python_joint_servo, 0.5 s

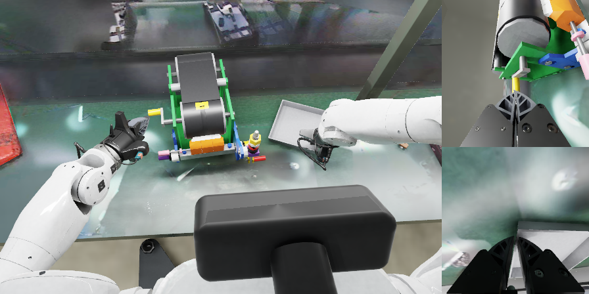R joints -4 -53 -51 -75 -28 -6 30, 503 -295 28, 33 -10 -94, 31 95 0, 5. L joints 94 -42 -72 -98 36 -6 -8, 512 228 176, 85 -42 -33, -37 -3 -93, 0. Camera 11 48 872, 50 -3 -87, -5 -100 0
right.servo_j([-0.064, -0.932, -0.894, -1.316, -0.497, -0.096, 0.517])
right.gripper.move(0.005)
left.servo_j([1.641, -0.725, -1.249, -1.711, 0.622, -0.108, -0.136])
left.gripper.move(0.000)

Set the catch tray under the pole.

right.servo_j([-0.048, -0.912, -0.901, -1.383, -0.504, -0.061, 0.538])
right.gripper.move(0.000)
